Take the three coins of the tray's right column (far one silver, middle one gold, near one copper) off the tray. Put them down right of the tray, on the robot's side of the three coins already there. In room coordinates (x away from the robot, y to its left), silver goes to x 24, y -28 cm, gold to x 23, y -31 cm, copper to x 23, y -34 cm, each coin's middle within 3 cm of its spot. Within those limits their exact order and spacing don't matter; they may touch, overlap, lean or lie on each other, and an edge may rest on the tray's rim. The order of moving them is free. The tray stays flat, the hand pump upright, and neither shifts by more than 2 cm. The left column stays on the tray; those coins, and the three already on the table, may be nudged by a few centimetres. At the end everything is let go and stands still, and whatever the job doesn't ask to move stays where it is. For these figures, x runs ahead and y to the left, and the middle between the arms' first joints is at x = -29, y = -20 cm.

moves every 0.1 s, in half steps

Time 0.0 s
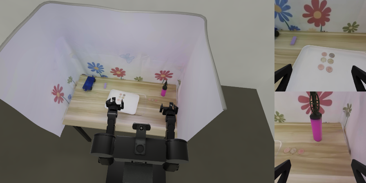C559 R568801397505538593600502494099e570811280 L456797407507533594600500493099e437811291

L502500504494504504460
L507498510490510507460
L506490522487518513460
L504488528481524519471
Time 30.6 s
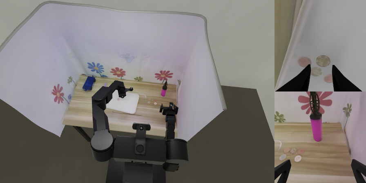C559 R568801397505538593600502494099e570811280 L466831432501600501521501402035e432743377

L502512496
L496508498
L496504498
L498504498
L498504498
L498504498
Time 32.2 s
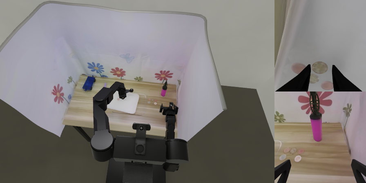C559 R568801397505538593600502494099e570811280 L466834432501600500521500402035e433745377

L500504500
L500504500
L500504498
L500504498
L500504498
L500504498
L500504498
L500504498
L500504498
L500504498
L500504498
L500504498
L500504498
L500504498
L500504498500500500484
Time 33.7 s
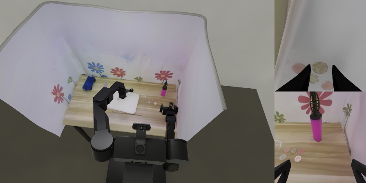C559 R568801397505538593600502494099e570811280 L466834432501600501521500402035e434745377

L500504498500500500484
L498504496500500500491
L498504496
L498504496
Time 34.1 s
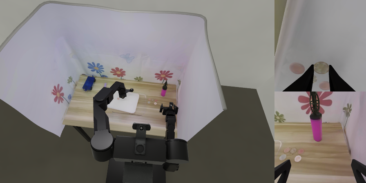C559 R568801397505538593600502494099e570811280 L467834432501600501522501402024e434745377

L498504496
L498494496498502500506
L498484496
L504466498
L514450499
L508458503
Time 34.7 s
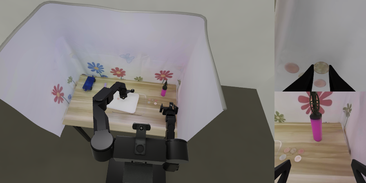C559 R568801397505538593600502494099e570811280 L468832429498600498520498402024e433745377

L501466512506500496500
L495476512
L497480508
L497480508
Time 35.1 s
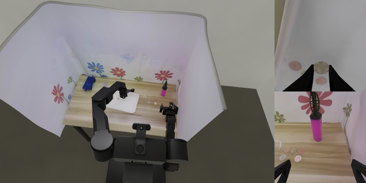C559 R568801397505538593600502494099e570811280 L469830430499600499520500402024e431744377

L497480508
L497484508
L498488506
L502496502
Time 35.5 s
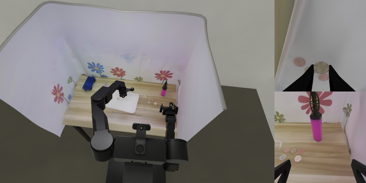C559 R568801397505538593600502494099e570811280 L468828431500600501521501402024e430743377

hold
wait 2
L512492497
L524484494
L551478488502498498500
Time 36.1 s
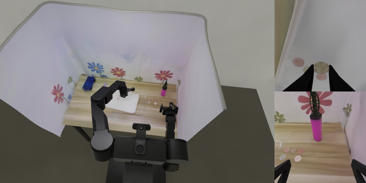C559 R568801397505538593600502494099e570811280 L471826430500600500523501403024e430742377

L571476485502498496500
L602482475501498492500
L622488471501494492500
L649496459501498490500
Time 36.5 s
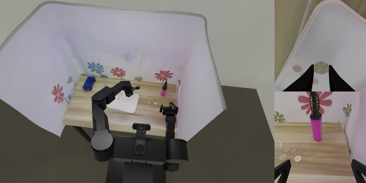C559 R568801397505538593600502494099e570811280 L485822429502600504532503405024e433743378

L657508451499498490500
L647516449497494490500
L635518456499492490500e574546495
L633520458501492490500e580544492
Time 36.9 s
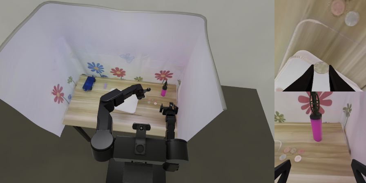C559 R568801397505538593600502494099e570811280 L511823423508600506539502408024e446749378

L637526456499492490500
L620530461500496494500
L600532471500494496500
L561538482500494500500
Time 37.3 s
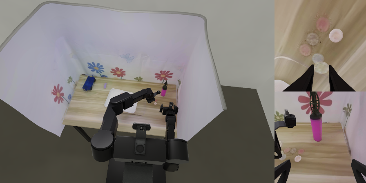C559 R568801397505538593600502494099e570811280 L533826417514599507542500409024e461754376

L541542487
L523540490498496502500
L513536491
L503530492
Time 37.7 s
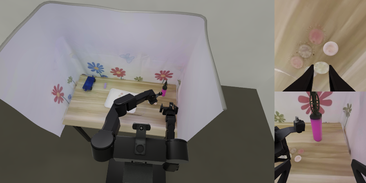C559 R568801397505538593600502494099e570811280 L537831416514599507545500411024e467756375

L500524494
L505516492
L507514489
L509512489
L509512489
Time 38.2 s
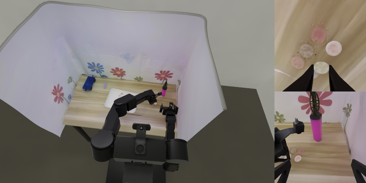C559 R568801397505538593600502494099e570811280 L536832417514599507546500411024e468756375

L507512489
L507510491
L502506496
hold
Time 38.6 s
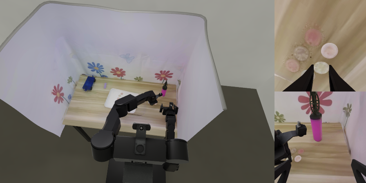C559 R568801397505538593600502494099e570811280 L538833415513599507545500411024e469757374

hold
hold
L500500500500500500516
L500498500500500500516
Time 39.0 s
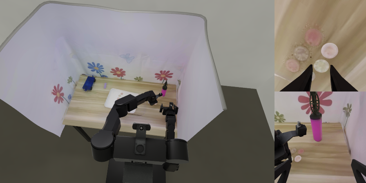C559 R568801397505538593600502494099e570811280 L538833415513599507545500411029e469757374

L500486500500500500511
L500472500
L500442498
L498418498
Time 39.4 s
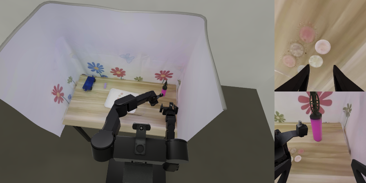C559 R568801397505538593600502494099e570811280 L538829413511599505544500410039e467756375

L480406499504502496500
L469412490504502496500
L475438482502502494500
L483458483500502494500
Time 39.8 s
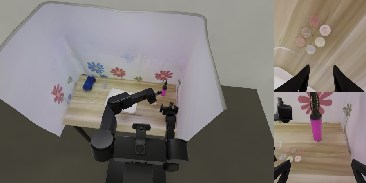C559 R568801397505538593600502494099e570811280 L533817411511599506544501410039e457752377

L493472490e478480508
L496482500e488480507
L491488511
L493492509
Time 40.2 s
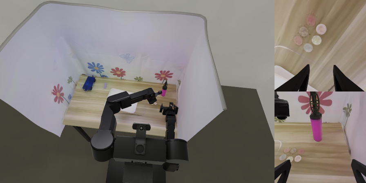C559 R568801397505538593600502494099e570811280 L533814409513599505544499410039e455751378

L492494507
L490494507
L492494507
L496494504
hold
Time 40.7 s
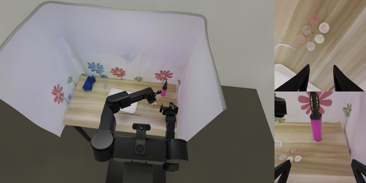C559 R568801397505538593600502494099e570811280 L532814410513599506544500410039e454750378

hold
hold
hold
hold
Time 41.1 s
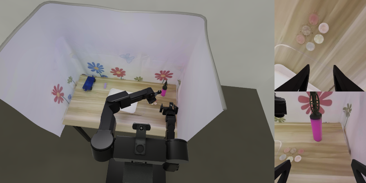C559 R568801397505538593600502494099e570811280 L532814410513599506544500410039e454750378

hold
hold
hold
hold
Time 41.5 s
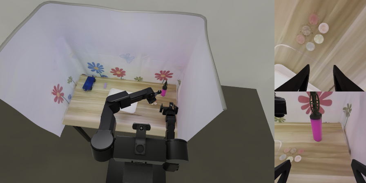C559 R568801397505538593600502494099e570811280 L532814410513599506544500410039e454750378

hold
hold
hold
hold
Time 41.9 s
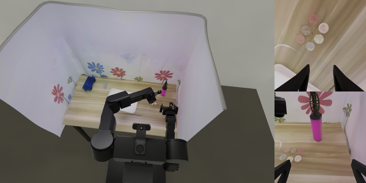C559 R568801397505538593600502494099e570811280 L532814410513599506544500410039e454750378

done
